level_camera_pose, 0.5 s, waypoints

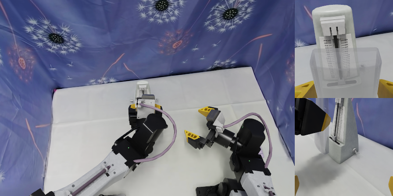R 166 647 220, -79 23 58, 59 2 80, 93. L -9 640 277, 3 44 90, 100 1 -3, 60. Camera 796, 0 90 44, 100 1 0
R541662305421523558559502580093 L498660319503544590600501497060

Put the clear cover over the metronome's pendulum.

R541662305421523558559502580094 L496657321493541591600501508055
